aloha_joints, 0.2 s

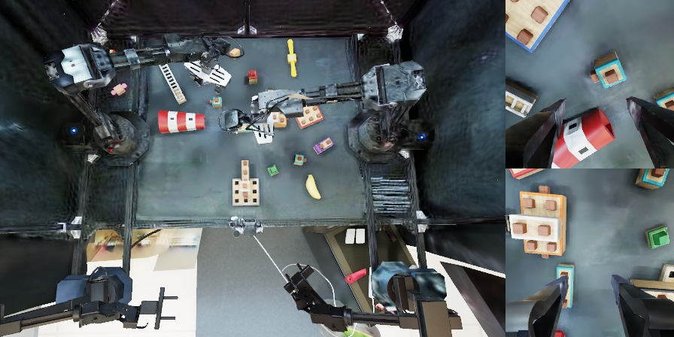R joints 0 15 0 0 75 -4, -6 -46 121, 1 0 -100, -100 -9 -1, 47. L joints 26 9 13 0 69 -37, 155 134 106, -1 2 -100, -48 -88 -2, 53. Camera -310 -5 1035, 19 -1 -98, -1 -100 1
[0.448, 0.152, 0.228, 0.000, 1.210, -0.647, 0.83, 0.005, 0.254, 0.000, -0.005, 1.301, -0.072, 0.72]

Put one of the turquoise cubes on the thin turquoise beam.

[0.429, 0.166, 0.234, 0.008, 1.196, -0.487, 0.83, 0.011, 0.238, 0.001, -0.005, 1.301, -0.071, 0.74]
